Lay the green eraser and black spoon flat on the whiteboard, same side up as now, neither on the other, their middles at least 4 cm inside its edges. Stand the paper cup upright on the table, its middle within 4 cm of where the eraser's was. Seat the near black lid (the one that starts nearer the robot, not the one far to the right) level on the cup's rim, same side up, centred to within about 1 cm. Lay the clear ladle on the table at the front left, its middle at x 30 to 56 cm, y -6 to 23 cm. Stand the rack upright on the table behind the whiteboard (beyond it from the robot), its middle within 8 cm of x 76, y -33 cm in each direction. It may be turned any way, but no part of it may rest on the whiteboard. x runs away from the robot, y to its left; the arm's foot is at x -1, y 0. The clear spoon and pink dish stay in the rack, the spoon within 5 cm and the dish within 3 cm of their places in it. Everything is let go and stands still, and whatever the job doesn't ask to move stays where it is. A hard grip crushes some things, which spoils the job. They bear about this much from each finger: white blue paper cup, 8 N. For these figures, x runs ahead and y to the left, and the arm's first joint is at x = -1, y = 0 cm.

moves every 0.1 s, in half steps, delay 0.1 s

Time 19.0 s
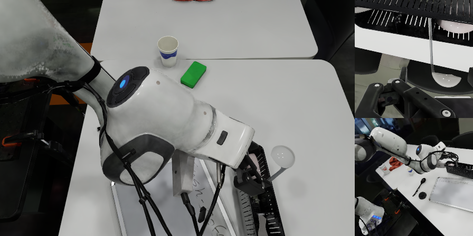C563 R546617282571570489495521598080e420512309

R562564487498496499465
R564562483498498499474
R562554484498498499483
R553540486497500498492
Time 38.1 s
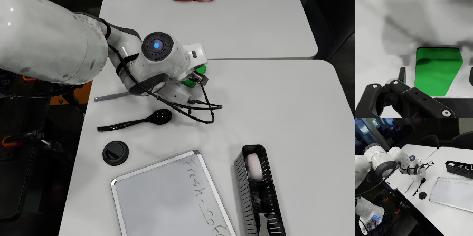C563 R511664379526587542415500552088e426535306

hold
hold
hold
hold
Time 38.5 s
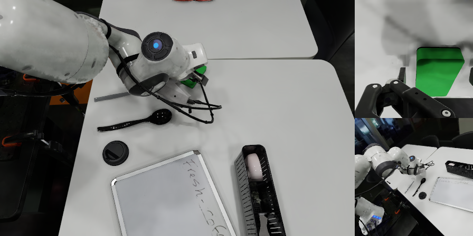C563 R511664379527587542415500553088e426535306

hold
R498500499500500500460
R498500499500500500460
R498500499500500500460
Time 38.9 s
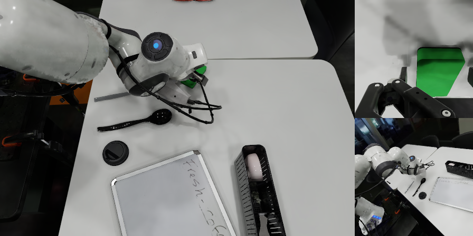C563 R511664379527587542415500553080e426535306

R497500501500500500460
R497500501500500500460
R497500501502500501460
R497500501499500502460
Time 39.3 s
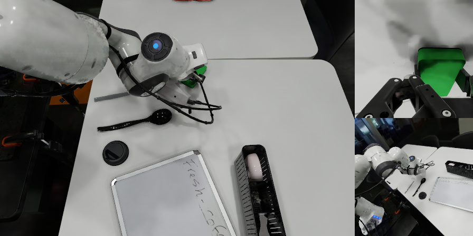C563 R512664379527586542416500554051e426535306

R497500501499500502460
R497500501499500502460
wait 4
R498476492
R500454484
R500424463499498502490
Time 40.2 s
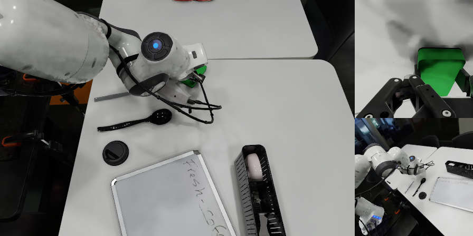C563 R512664379528586542416501554051e426534306

R496402442
R484402397501492503490
R471412360501486503490
R462438332501482503490
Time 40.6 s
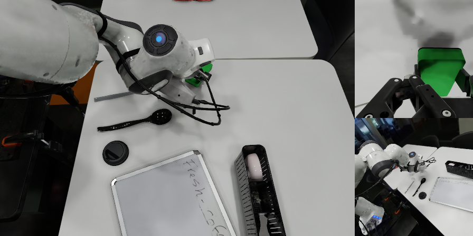C563 R515653370528587541416501555051e422529299

R456458321502480501490
R456474326503478499490
R459480337504478500490
R465482345505478498490
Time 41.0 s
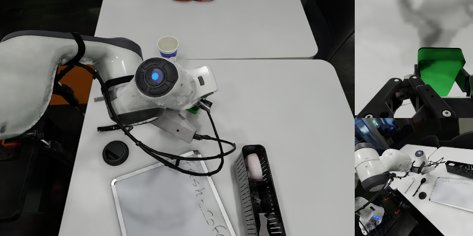C563 R511649340523588541413500550051e409526280

R472484349508478498490
R481484347507478495490
R488486342507478495490
R490488338508480493490
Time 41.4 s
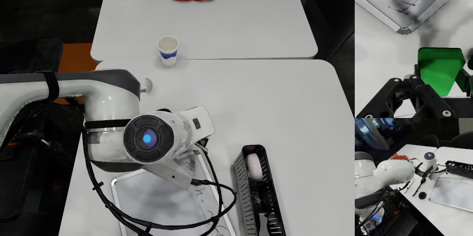C563 R505648314519589542410499543051e397528268

R493488338510480494490
R494498347510480494490e463546468
R496506356508482493490e476550477
R501524388508484493490
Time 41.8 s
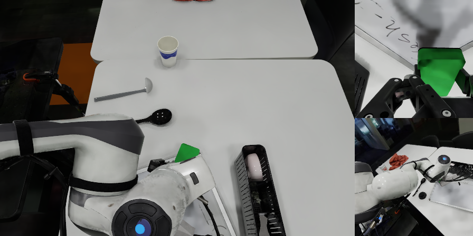C563 R502649287515589544407498536051e389533262

R504540415507486492490
R507550451508488493490
R508552477507492495490
R509544492506492494490
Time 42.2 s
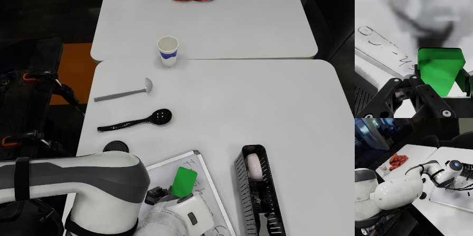C563 R501654274514588546405498533051e388539260

R511532497503494495490
R509520496503494495490
R509512492500494496490
R509504489500494496490
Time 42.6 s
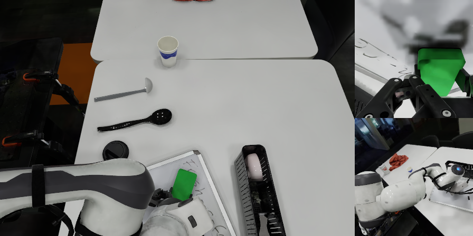C563 R501660275514587547405498532051e390544261

R506502490500494496490
R505502491500494496490
R503502490500494496490
R502502492500494496490
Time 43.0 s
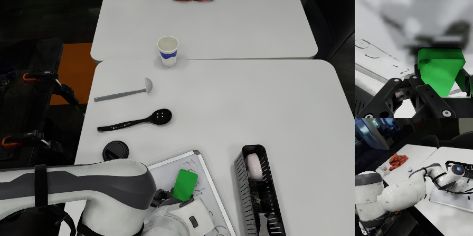C563 R502660275514587547405498532051e390545261

R502502492500494496490
R502502492500494496490
R502502492500494496490
R502502492500494496490
R502502492500494496490
R501500494
hold
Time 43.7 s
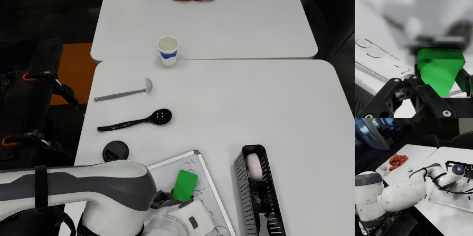C563 R502660274515587547405500530051e390545261

hold
hold
hold
R500500500502500501537
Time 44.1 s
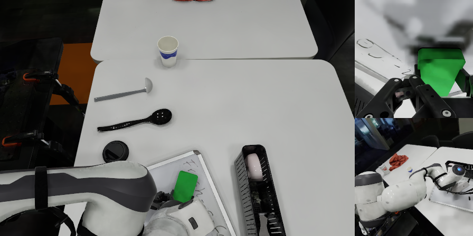C563 R502660274515587547404500529051e390545261

R500500500502500501537
R500500500502500501537
R501498503503500499529
R501496503501500498521
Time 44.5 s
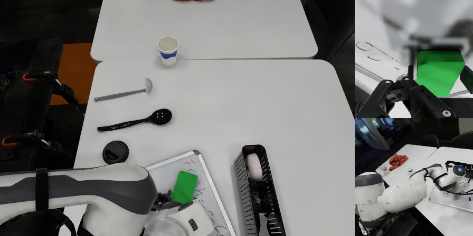C563 R502661273514587548404500529071e390546261

R503494504501500498512
R503492504
R503490502
R502490501
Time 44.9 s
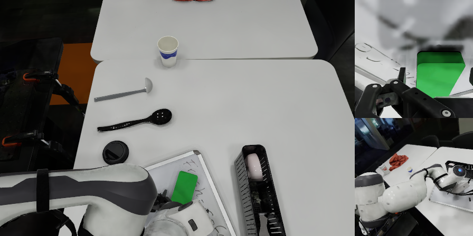C563 R502661273514587548404500529088e390546261

R502490501
R503490504
R503490504
R503492504
R503492504
R503466504
R503442504
R497410510499504502500
R488386514497508505500
R460376546489530519500
R434374577481548533500
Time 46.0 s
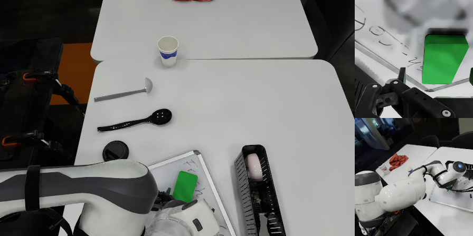C563 R505652274517586547405501532088e389541261

R407396617475564541500
R385416639468574544500
R366448649463578541500e506268625
R355468643458578538500e517280657
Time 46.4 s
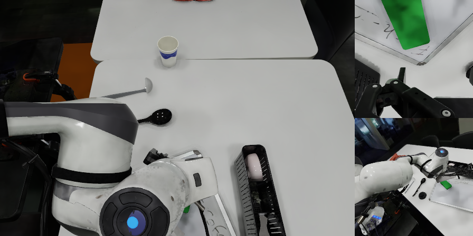C563 R500638291514592538419488558088e389520266

R354480638458578534500
R357480633457578528500
R369488619459572523500
R377494608462568518500
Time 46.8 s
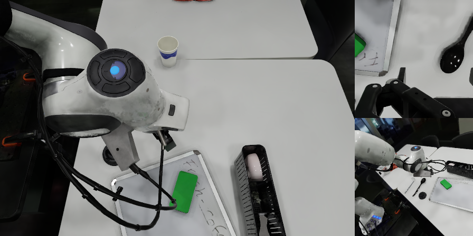C563 R484637317505598519448486584088e395498286

R398510583468556512500
R416524560475548509500
R439534527484534505500
R455540507490524501500
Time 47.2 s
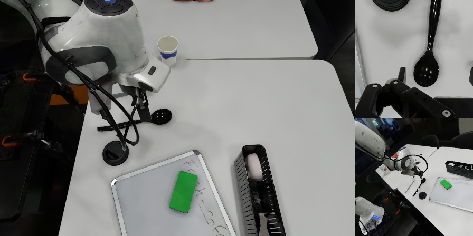C563 R473640334499600503471497596088e400489305

R468536491495516497500
R474534490499510497500
R475530495501508498500
R478524499501508498500
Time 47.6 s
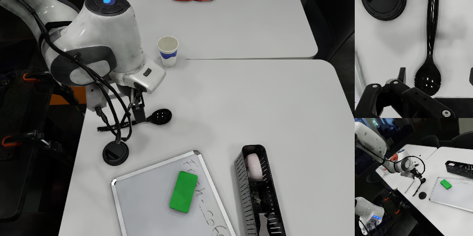C563 R470644333499600500476500597088e403490309

R480516503501506498500
R485510503501506498500
R486506504501506498500
R487506502501506498500
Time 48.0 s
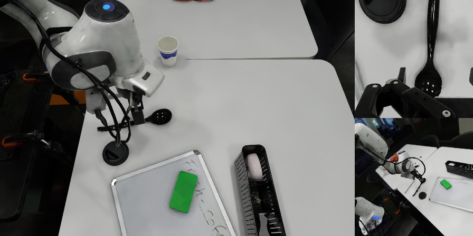C563 R469646333499600500476500597088e404491309

R486506501501506498500
R485506503501506498500
R485506503501506498500
R485506503501506498500
R485506503501506498500
R486506501501506498500
R485506503
R486504501
R487502502
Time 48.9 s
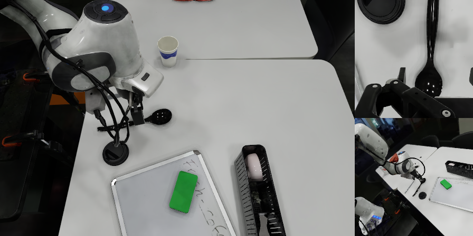C563 R469647333500600500478500597088e404491308

R488500500
R488500500
R488500500
R488500500
R487500502
R488498500
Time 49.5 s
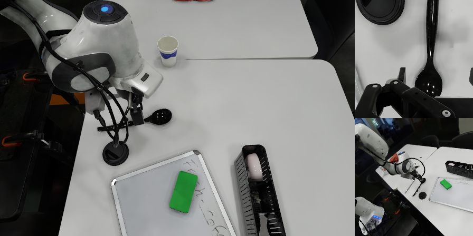C563 R469647333500600500478500598088e404491308

R491498500
R494496499
R497496498
R497496498
R497496498
R497496498
R497496498
R497496498
R497496498
R497494498
R497494498
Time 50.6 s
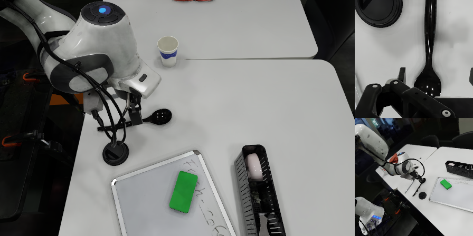C563 R468648334500600501479499598088e405491308

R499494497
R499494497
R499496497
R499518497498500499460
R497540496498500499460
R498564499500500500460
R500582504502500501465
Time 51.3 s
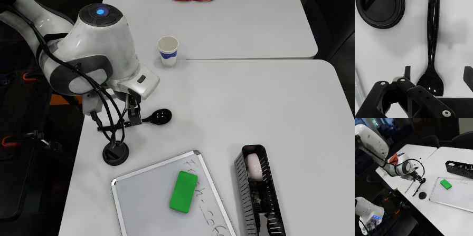C563 R467649333501600499479501598070e406492309

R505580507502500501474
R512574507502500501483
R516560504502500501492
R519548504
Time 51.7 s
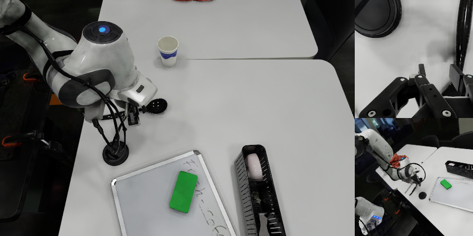C563 R465659333500600500479500598039e411498310

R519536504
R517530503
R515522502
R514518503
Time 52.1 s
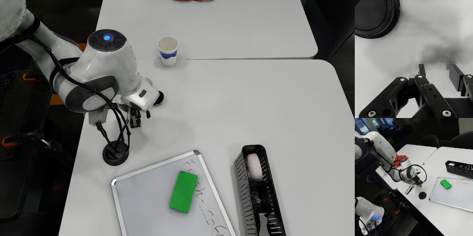C563 R466663333500600500479500598039e413501310

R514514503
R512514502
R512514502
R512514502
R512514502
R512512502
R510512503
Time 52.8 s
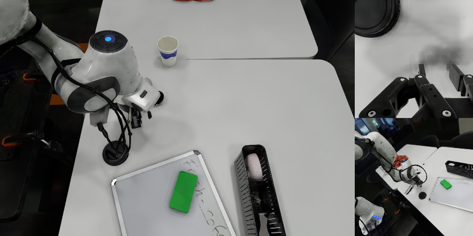C563 R466663333500600500479500598039e414502310

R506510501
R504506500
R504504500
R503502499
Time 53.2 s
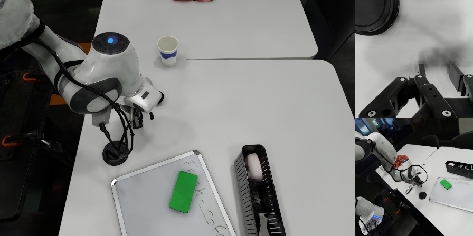C563 R467664333500600501479499598039e414503309

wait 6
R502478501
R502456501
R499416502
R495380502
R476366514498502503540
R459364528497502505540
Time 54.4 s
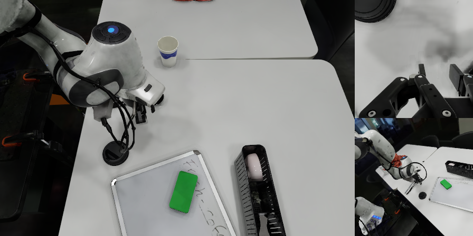C563 R471656335502600502480499598041e411498309

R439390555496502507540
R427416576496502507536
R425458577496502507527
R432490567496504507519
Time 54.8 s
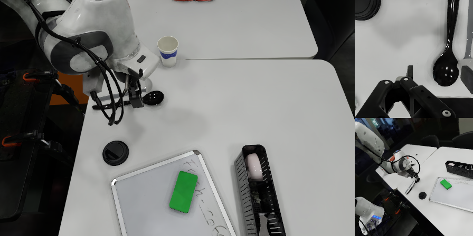C563 R468642345503600502481498598073e403488313

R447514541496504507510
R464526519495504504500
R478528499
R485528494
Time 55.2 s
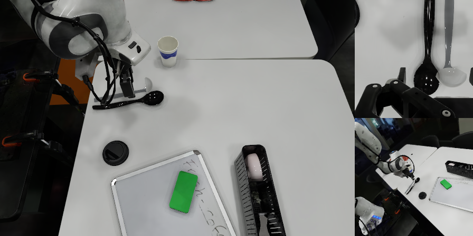C563 R462643353501600500483500599088e403487318

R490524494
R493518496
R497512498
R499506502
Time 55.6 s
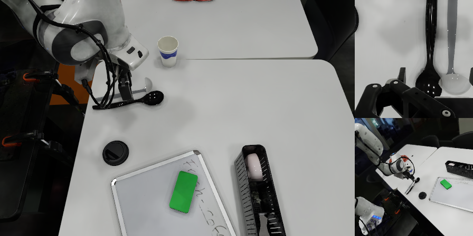C563 R460647352500600500484500599088e405488319

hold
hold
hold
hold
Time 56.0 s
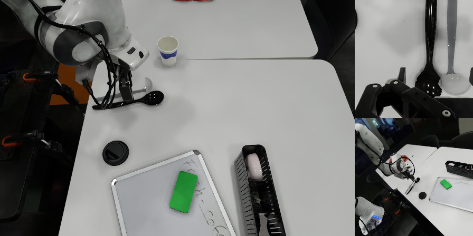C563 R461647352500600500484500599088e405489319

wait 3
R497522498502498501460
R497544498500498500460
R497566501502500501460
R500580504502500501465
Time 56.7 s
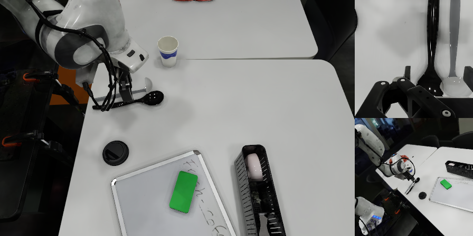C563 R460650352500600499483501599070e407491319

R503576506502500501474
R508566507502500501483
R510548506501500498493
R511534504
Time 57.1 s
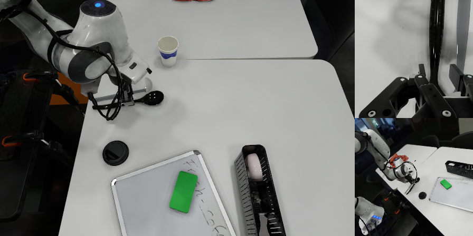C563 R459660352499600500483500598039e414498321

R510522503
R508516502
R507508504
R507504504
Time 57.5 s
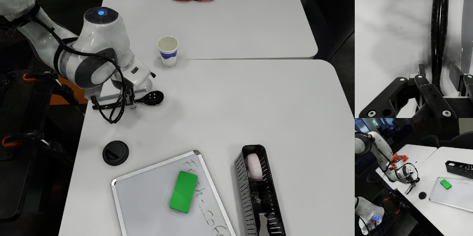C563 R459664352500600500482500598040e416501322

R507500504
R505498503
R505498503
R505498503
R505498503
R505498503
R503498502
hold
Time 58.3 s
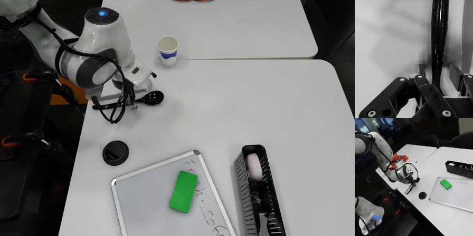C563 R460665352500600500483500598040e417502323

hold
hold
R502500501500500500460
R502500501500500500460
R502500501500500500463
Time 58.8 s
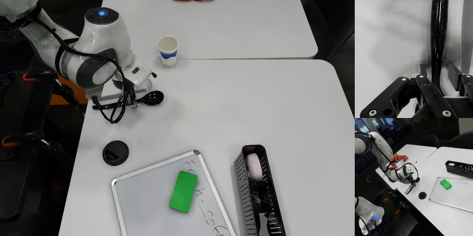C563 R460665352500600500483500598032e417502323

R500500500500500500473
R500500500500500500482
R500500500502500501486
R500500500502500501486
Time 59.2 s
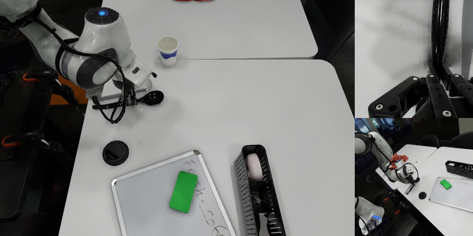C563 R460665352500600500483500598014e417502323

R500500500502500501486
hold
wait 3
R500478491
R504454481
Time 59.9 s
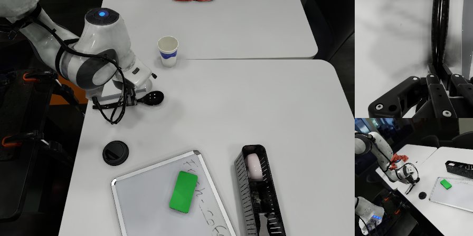C563 R460664352500600500483500599014e416501321

R509424452499490502490
R510400421496480503490
R511400375495454502490
R507410341493432501490
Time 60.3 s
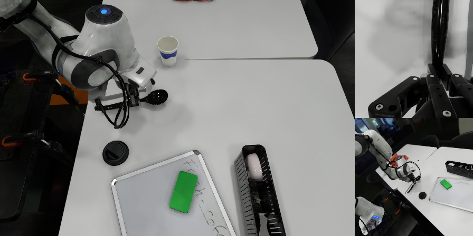C563 R465657347501600503477498597014e412498313

R505438319495414502490
R504462317495402504490
R507480320497396505490
R518488329497394505490
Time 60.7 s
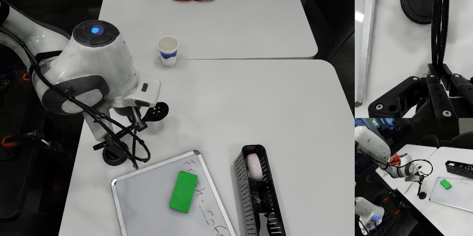C563 R469648319502600501440501580014e401493298

R516496385498422503490
R524502387500422504490
R528506380500412504490
R536506355500402504490
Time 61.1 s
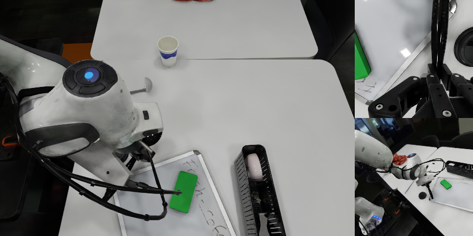C563 R471646296501600500411501546014e393496285

R539508334501398503490e475560426
R539518334501402503490e481570427
R540526343503406504490
R537542381504422505490
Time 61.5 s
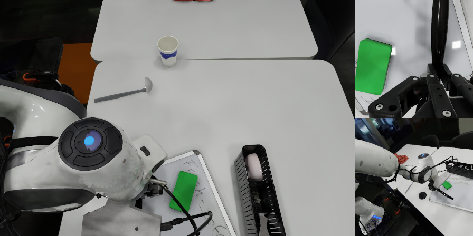C563 R476646269501600498400501499014e389503275

R536556412504436505490
R527566456505458503490
R522568485503474504490
R514558499501484503490
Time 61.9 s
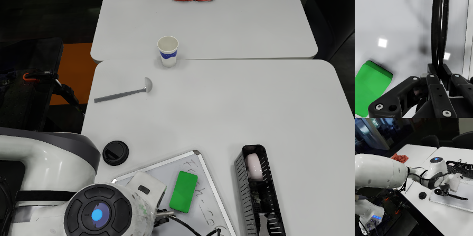C563 R479653254501600500404501471014e388513268

R510546503498490503490
R506532501496492503490
R507522499496492503490
R509512500496492503490
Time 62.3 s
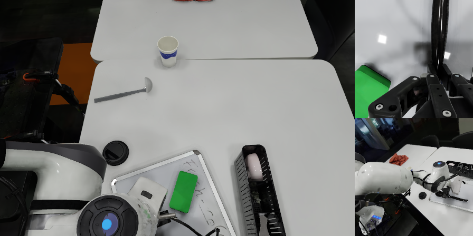C563 R479659254501600502405502468014e389520266

R509508500496494503490
R506506501495494504490
R505506503495494504490
R505504503495494504490
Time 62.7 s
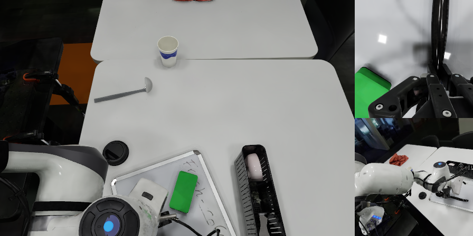C563 R480660254501600502405502468014e389521265

R503504502495494504490
R503504502495494504490
R502506501495494504490
R501504503496494503490
hold
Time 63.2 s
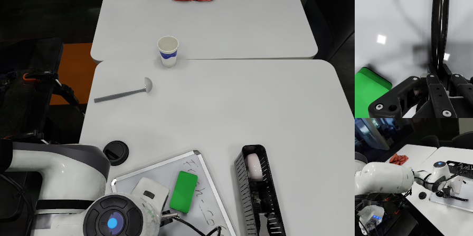C563 R481660254501600501406501466014e390521266

hold
R497500498
hold
hold
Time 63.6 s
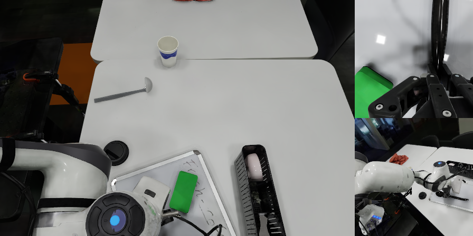C563 R481660254501600501406501465014e391521266

hold
hold
R497500501499500502526
R497500501499500502526
R497500501499500502525
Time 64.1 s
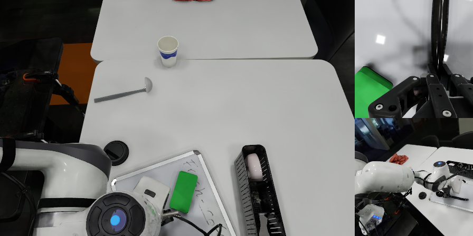C563 R481661254500600501406501465018e391521266

R498498499499500502517
R500496500499500502508
R500496500
R498496499
